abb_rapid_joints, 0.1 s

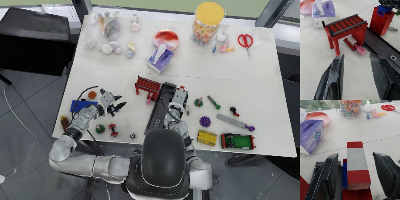R joints -35 0 19 -19 29 49 -61, 381 -88 132, 93 -26 -26, -27 -96 0, 44. L joints 3 99 -8 -14 -81 -6 -30, 297 178 159, 62 -69 -38, -74 -67 1, 31. Camera -41 37 993, 39 2 -92, 9 -100 2
T_ROB_R: MoveAbsJ [-35.2,0.3,18.8,-19.4,29.1,48.6,-60.5], vmax, fine, tool0;
T_ROB_R: g_MoveTo 44.2;
T_ROB_L: MoveAbsJ [3.4,98.7,-8.4,-13.6,-80.5,-5.8,-30.4], vmax, fine, tool0;
T_ROB_L: g_MoveTo 31.1;

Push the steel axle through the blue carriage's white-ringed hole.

T_ROB_R: MoveAbsJ [-34.8,0.5,19.2,-20.2,29.3,49.1,-61.2], vmax, fine, tool0;
T_ROB_R: g_MoveTo 44.3;
T_ROB_L: g_MoveTo 32.0;
